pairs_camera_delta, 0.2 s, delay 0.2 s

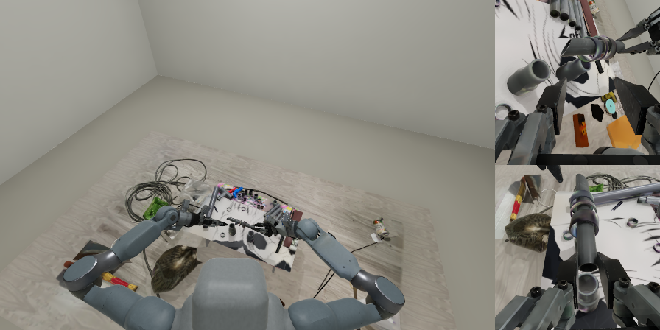R 32 327 1170, -81 13 58, 35 -69 64, 19. L -120 307 1159, 85 25 46, 49 -7 -87, 46. Camera 1243, 3 -68 -74

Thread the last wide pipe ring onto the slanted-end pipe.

R: position x=+3 y=+25 z=+25 rotation rx=+0.0 ry=+0.0 rz=+0.7 grip=-19 | L: position x=-3 y=+0 z=-1 rotation rx=-0.4 ry=-1.8 rz=+2.9 grip=+1
